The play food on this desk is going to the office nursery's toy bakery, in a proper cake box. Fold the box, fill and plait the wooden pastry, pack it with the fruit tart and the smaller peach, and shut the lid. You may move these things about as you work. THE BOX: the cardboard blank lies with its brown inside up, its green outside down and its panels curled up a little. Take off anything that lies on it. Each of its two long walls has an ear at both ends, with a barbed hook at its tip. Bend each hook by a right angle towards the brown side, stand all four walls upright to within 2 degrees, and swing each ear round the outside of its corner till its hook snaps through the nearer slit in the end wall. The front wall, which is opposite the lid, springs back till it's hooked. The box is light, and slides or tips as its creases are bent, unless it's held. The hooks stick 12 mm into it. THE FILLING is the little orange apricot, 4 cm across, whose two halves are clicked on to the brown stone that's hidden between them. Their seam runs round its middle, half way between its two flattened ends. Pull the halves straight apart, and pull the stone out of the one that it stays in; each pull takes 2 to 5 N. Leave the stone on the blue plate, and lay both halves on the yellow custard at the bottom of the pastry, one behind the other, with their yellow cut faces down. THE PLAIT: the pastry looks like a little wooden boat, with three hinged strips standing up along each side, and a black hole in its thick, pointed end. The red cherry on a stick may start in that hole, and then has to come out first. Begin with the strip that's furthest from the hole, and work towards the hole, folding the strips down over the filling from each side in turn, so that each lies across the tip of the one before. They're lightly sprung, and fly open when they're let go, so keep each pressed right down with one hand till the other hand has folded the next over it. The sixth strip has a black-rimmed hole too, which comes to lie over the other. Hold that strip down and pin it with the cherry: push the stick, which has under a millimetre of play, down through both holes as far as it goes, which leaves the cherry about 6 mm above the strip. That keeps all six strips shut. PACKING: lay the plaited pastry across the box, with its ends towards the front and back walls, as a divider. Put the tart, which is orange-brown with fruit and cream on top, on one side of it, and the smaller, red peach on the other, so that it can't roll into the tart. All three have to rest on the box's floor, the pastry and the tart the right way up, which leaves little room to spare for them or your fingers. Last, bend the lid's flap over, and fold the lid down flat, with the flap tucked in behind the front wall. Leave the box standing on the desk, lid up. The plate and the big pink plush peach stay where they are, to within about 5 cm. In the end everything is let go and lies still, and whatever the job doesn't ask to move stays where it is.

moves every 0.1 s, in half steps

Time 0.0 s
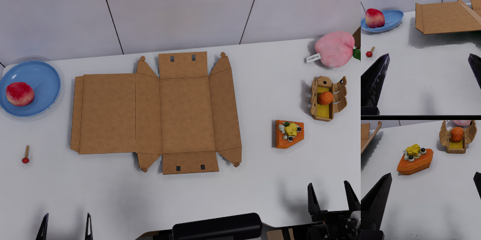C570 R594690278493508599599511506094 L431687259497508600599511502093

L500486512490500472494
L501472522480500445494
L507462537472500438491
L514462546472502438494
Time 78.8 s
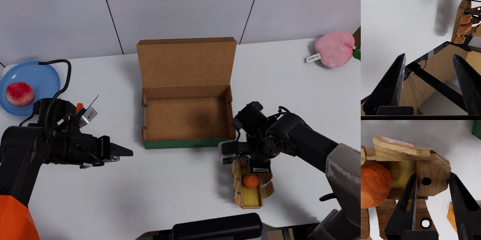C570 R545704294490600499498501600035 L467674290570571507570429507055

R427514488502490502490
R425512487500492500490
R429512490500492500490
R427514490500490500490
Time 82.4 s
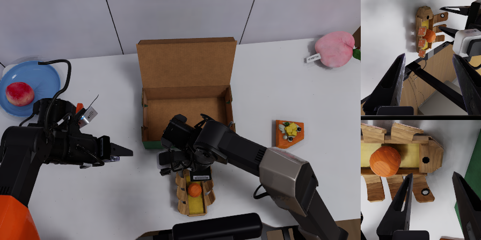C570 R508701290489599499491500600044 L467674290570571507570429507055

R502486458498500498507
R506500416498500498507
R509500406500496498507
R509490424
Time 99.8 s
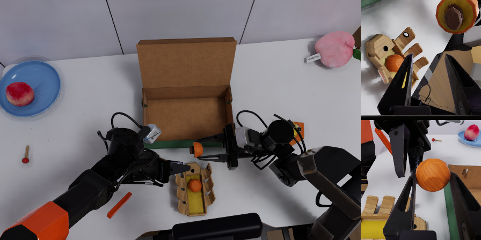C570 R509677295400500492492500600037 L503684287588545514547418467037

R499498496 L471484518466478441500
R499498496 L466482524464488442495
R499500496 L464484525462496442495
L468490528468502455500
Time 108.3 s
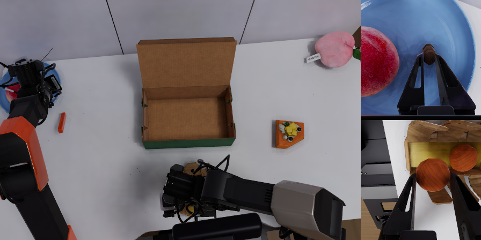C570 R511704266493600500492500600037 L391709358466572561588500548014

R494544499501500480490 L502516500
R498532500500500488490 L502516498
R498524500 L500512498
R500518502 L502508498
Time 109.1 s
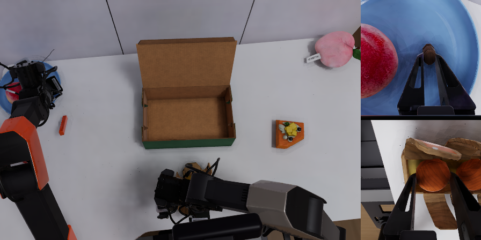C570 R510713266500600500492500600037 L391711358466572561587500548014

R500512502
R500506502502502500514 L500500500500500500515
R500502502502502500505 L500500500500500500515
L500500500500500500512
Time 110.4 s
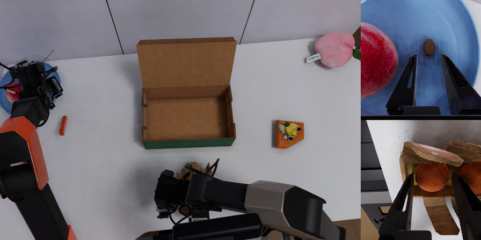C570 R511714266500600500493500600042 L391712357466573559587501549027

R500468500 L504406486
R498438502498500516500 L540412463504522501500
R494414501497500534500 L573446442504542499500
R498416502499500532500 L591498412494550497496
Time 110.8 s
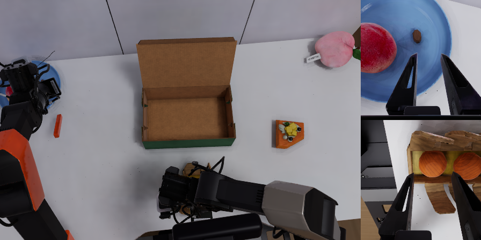C570 R510704266489599499492500600042 L399699350478573565595500532027

R503430506501502522500 L594516408490552497500
R511422506493502521492 L593510410494554497495
R519406507486502524492 L593500412498552498500
R533396513486504540488 L593500412500552498495
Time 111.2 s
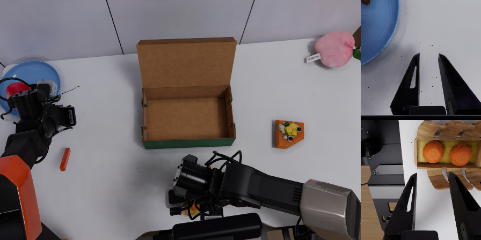C570 R511690265474596492492506599033 L417702333504576565600499496021

R540400516485504552492 L593502412500554498500
R554444518490504559487 L591502412501552496500
R558484520495504564491 L591502414501552496500
R565540513500502555487 L593502414503552496495
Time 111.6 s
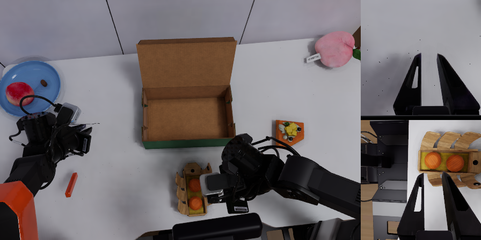C570 R518683267440578484487510599018 L435703317529575560592497460018

R561574513503502549492 L593504412503552496495
R551596509506500541491 L593504410503554494495
R548608507505500533495 L593504410503554494500
R538594503503502519492 L593504412505552495500
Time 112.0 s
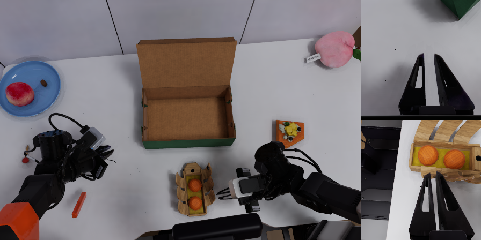C570 R525699269421560486483501599003 L453704301551572547571496430012

R526576504501504508495 L593504410505552493500
R510540503 L593504410507552491500
R506520501 L593504410507554491500
R502504502 L593504410507554491495
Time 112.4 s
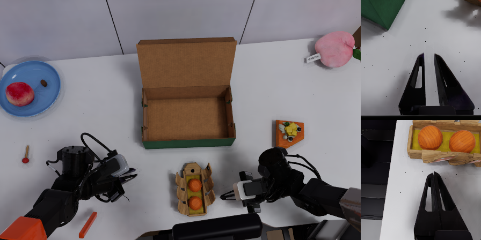C570 R527706269420558487484501599000 L471705284568567529542495410010

R501500504 L593504410508552489495
L592504408510552487500
L592504406508554487500
L573504423506544489496
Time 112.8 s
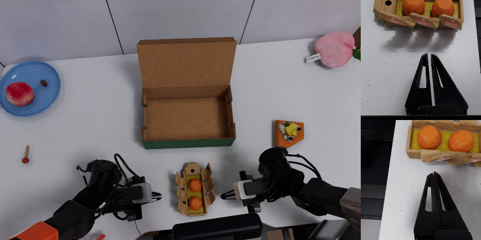C570 R527706269419558487484501599000 L488705268580560508510499401002

L557506441503534492500
L529506468503518496500
L512502484500508498500
L503500496
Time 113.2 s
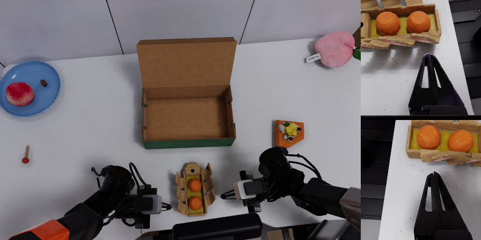C570 R527706269419558487484500599000 L493706263582558500499501400000

hold
hold
R484496500 L514494500
R469492502 L528490500500498500500
R458486498 L538486501
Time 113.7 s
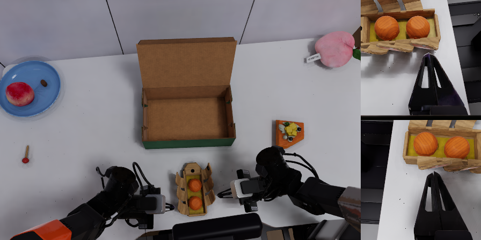C570 R524705270419558488485500599000 L496705262582558500501499400000

R456486494 L542480502
R471490492 L546486504
R487496492 L546492504
R497500495 L536498501
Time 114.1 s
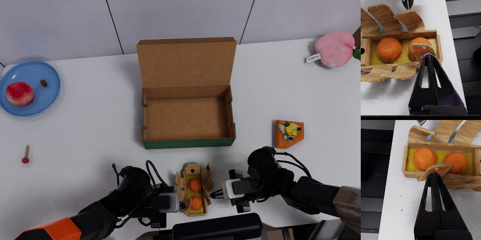C570 R520703269419557487484500599000 L504703263582558500500500400000

L526506500
L520510499
L518514501
L510510499
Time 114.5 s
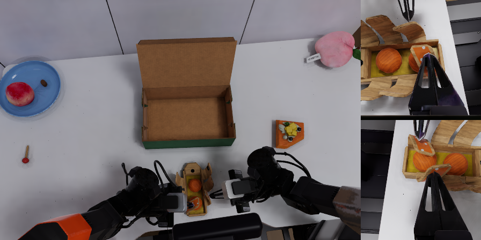C570 R519703269419557487484500599000 L508704263582557500500501400000

L504512499
L502514498
L501518496
L501520496
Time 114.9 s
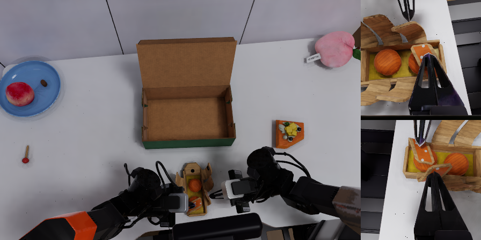C570 R519703269419557487484500599000 L509706263583556501500501400000

L501516496
L498512498
L497512495
L497510495
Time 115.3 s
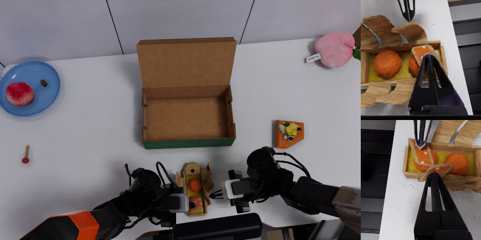C570 R519703269419557487484500599000 L510706264583556501500502400000

L497510495
L497510495
L497512495
L497510495
L497510495
L497510495
L496510497
L496508497
L497508495
L497508495
L496508497
L496508497
L496508497
R482500499 L496508497
R468500498 L496508497
R466498495 L496508497
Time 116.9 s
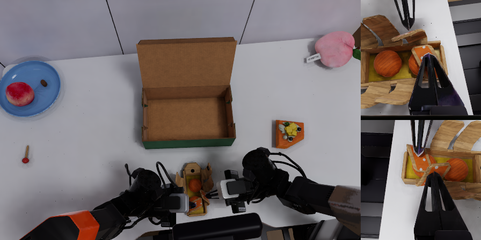C570 R516703269419558487485500599000 L510706264583556501500502400000

R475506494 L497508495
R478510497 L497508495
R482514496 L496508497
R490512497 L496508497
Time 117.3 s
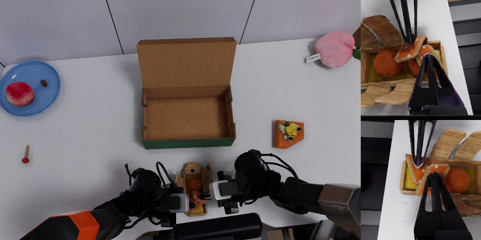C570 R512704269419557487484500599000 L510706264583556501500502400000

R496512497 L496508497
R498514498 L496508497
R498518498 L496508497
R498520498 L496508497
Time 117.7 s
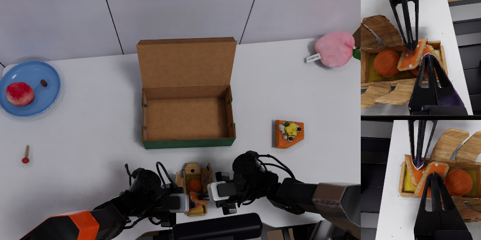C570 R511706269419557487484499599000 L510706264583556501500502400000

R500518498 L496508497
R502512498 L497508495
R505510497 L496508497
R505510497 L496508497
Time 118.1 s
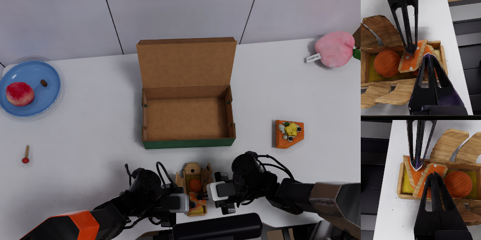C570 R511706269418556488484499599000 L510706264583556501500502400000

R505510497 L496508497
R506510497 L497508495
R505510497 L496508497
R505510497 L496508497
R505510497 L497508495
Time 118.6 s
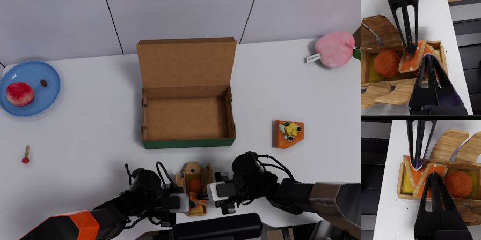C570 R511706269418556488484499599000 L510706264583556501500502400000

R505508497 L497508495
R505508497 L496508497
R505508497 L496508497
R505508497 L496508497
R504508499 L497508495
R505508497 L496508497
R505508497 L496508497
R505508497 L496508497
R505508497 L490486497
R505508497 L484464496
R505508497 L452458493
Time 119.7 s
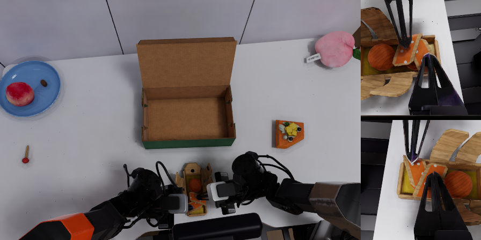C570 R511706269418556488484499599000 L506705261580560498499497400000

R505508497 L431452500505500495500
R505508497 L421468529507498491500
R505508497 L420490551507496493500
R505508497 L461510563505492497500
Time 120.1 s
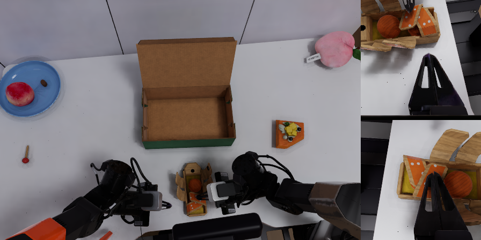C570 R511706269418556488484499599000 L492704265581559497498498400000

R505508497 L504514561505492497500
R505508497 L518504541507498495500
R505508497 L511492522507500495500
R505508497 L506482513507500495500
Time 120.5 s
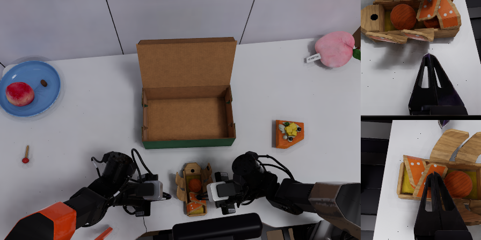C570 R511706269418556488484498599000 L493708269580560498500497400000

R505508497 L506480513509500495500
R505508497 L506482513509500493500
R505508497 L505482511507500493500
R505508497 L503486506505500497500
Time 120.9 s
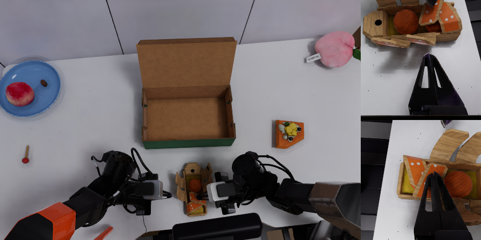C570 R511706269418556488484498599000 L494706270581558499500499400000

R505508497 L501492504
R505508497 L501494504
R505508497
R505508497
R505508497
R505508497
R504508499 L510498501
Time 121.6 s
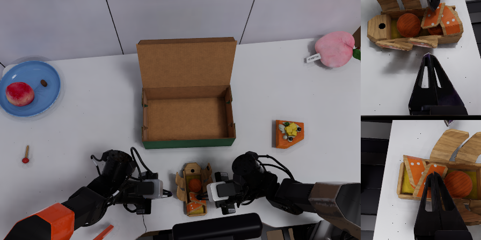C570 R511706269418556488484498599000 L494705271582558500500500400000

R505508497 L518496503
R505508497 L532492502
R504508499 L540488502
R505508497 L546490500
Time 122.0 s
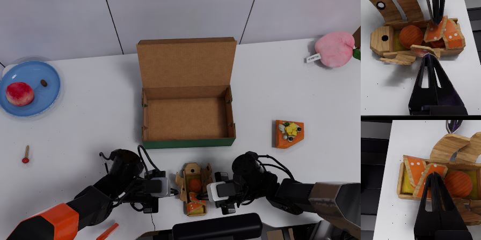C570 R511706269418556488484499599000 L499703272582558501501500400000

R505508497 L546496500
R505508497 L536500501
R505508497 L526510500
R505508497 L520514499
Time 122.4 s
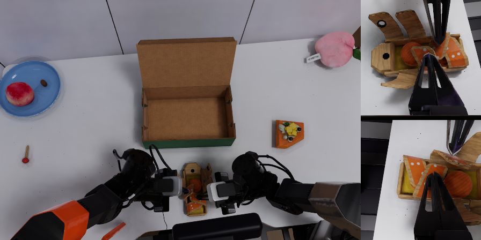C570 R511706269418556488484498599000 L506703273582557501500501400000

R505508497 L519518497
R505508497 L511512495
R505508497 L505516495
R505508497 L503518496
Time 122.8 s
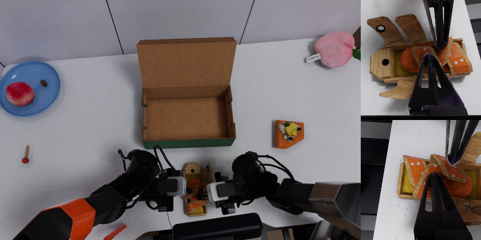C570 R511706269418556488484498599000 L508704273582557501500501400000

R505508497 L503524494
R504508499 L501524494
R505508497 L499522494
R505508497 L499516494
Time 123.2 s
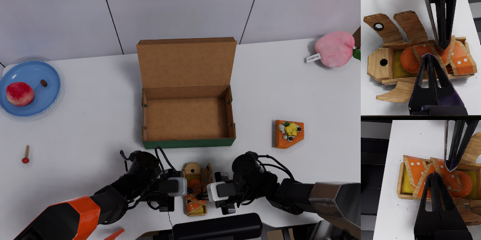C570 R511706269418556488484498599000 L508706273583556501500502400000

R505508497 L499512494
R505508497 L499512494
R505508497 L499512494
R505508497 L499510494
R505508497 L499510494
R505508497 L499510494
R505508497 L499510494
R505508497 L497510494
R505508497 L497510495
R505508497 L497510495
R505508497 L497508495
R505508497 L497508495
R505508497 L497508495
R505508497 L497508495
R510486497 L497508495
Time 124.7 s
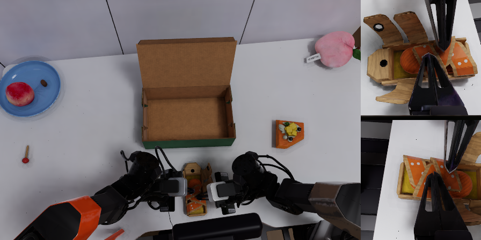C570 R511706269418556488484499599000 L509706273583556501500502400000

R516464498 L497508495
R548456503 L497508495
R567450513503500506500 L497508495
R570462546507504511500 L497508495
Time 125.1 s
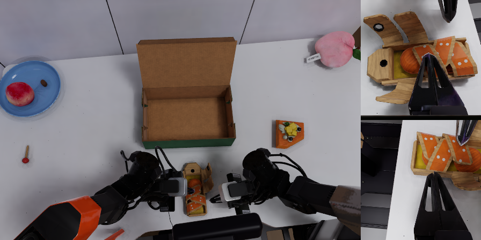C570 R522705267423561482481504598000 L509706273583556501500502400000

R567478570508504513500 L497508495
R526498574507508509500 L497508495
R486506569505510507500 L497508495
R474500543507504507500 L497508495
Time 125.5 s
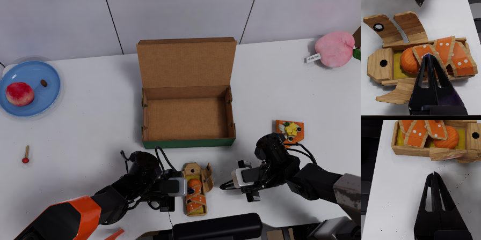C570 R527707276421559484483503598000 L509706273583556501500502400000

R484492524505502507500 L497508495
R490482517507502507500 L497508495
R490478517509502507500 L497508495
R490478515509500507500 L497508495
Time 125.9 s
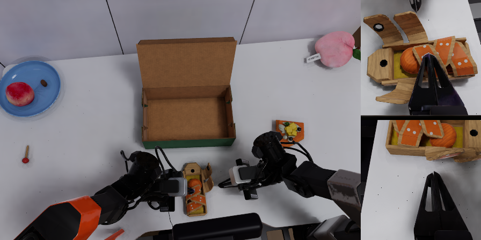C570 R526708277421560484484504599000 L509706273583556501500502400000

R490476515509500509500 L497508495
R492482511505500507500 L497508495
R497488508 L497508495
R499494504 L497508495
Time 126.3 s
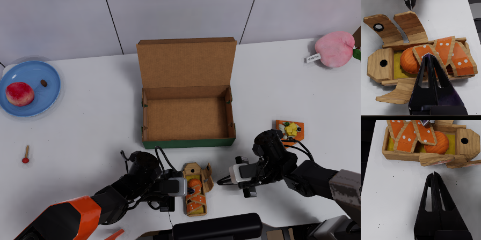C570 R525706278419558486484501599000 L509706273583556501500502400000

L497508495
L497508495
L497508495
L497508495
R490498499 L497508495
R478496499 L497508495
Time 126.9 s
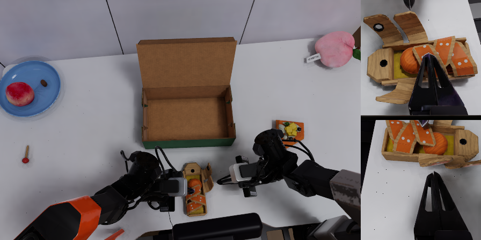C570 R525705279419557487484501599000 L509706273583556501500502400000

R466490497 L497508495
R458486494 L497508495
R453490491 L497508495
R453496491 L497508495
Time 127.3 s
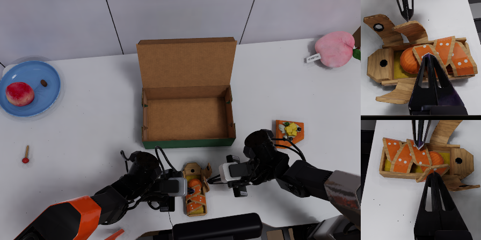C570 R517703279419557487485501599000 L509706273583556501500502400000

R463500491 L497508495
R471510492 L497508495
R477514493 L497508495
R481518493 L497508495
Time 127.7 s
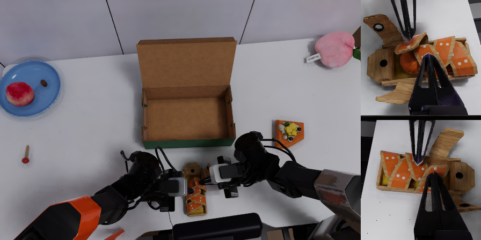C570 R512703278419557487484500599000 L509706273583556501500502400000

R489514494 L497508495
R495516495 L497508495
R497518495 L497508495
R497522494 L497508495
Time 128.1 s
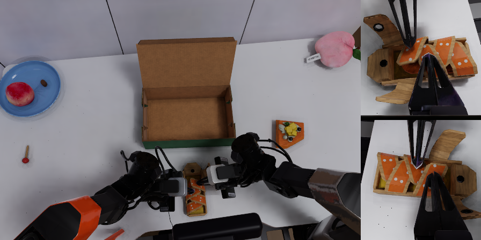C570 R511705278418556487484500599000 L509706273583556501500502400000

R499522492 L497508495
R499520494 L497508495
R501514494 L497508495
R501512494 L497508495
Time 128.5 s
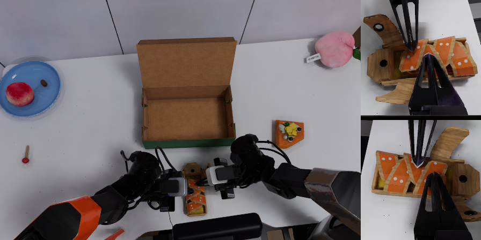C570 R511706278418556487484499599000 L509706273583556501500502400000

R501510496 L497508495
R501512496 L497508495
R501510496 L497508495
R501510496 L497508495
R501510496 L497508495
R501510496 L497508495
R501510496 L497508495
R501510496 L497508495
R501510496 L497508495
R501510496 L497508495
R501510496 L497508495
R501510496 L491486495
R501510496 L485464494
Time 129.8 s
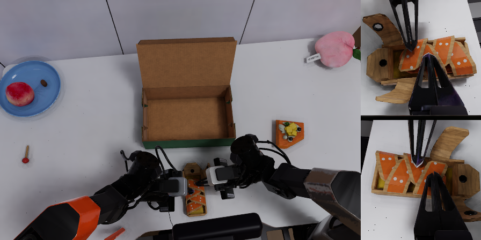C570 R511706278418556487484499599000 L508706272582558500500499400000

R501510496 L452458493
R501510496 L431450504507500495500
R503510496 L420466535509496491500
R503510496 L419486557509494491500
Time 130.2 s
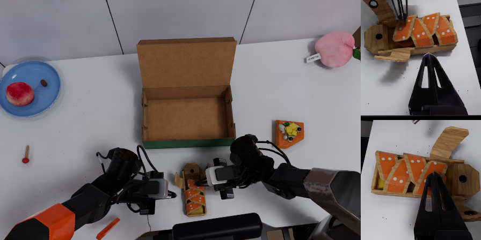C570 R510706278418556487484499599000 L495703271581559496497497400000

R503510496 L461508565507492495500
R503508496 L503512565506492497500
R503508496 L518500543508498497500
R503508496 L511488526509500495500
